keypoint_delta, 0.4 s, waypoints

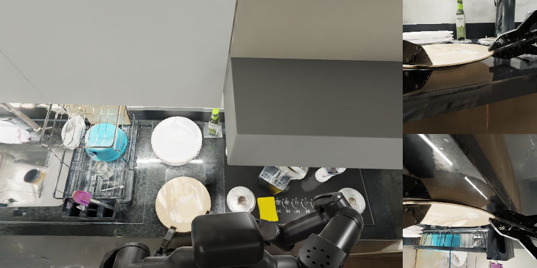R 48 1255 194, -86 34 38, -31 -94 14, 6. L -111 1254 127, 37 34 86, -14 94 -31, 6. Camera 1279, 1 90 43, 100 -1 0

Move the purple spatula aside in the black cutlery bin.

R500501497504513498496490502 L500502499500512496503489504
